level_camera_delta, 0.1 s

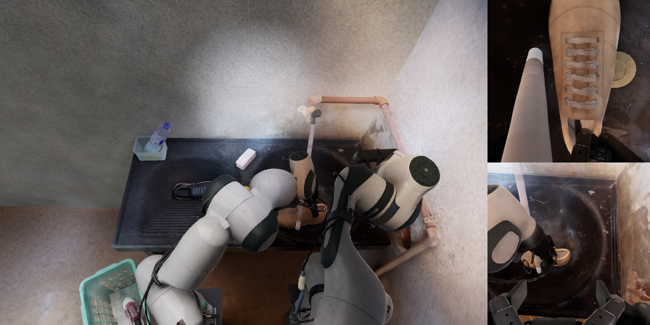R 371 842 445, -2 93 38, 100 0 4, 89. L 309 1203 517, 31 92 -25, -6 29 96, 40. Camera 1102, -1 84 55, 100 1 0

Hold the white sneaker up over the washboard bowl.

R500500500500500500500 L473428504505507497540
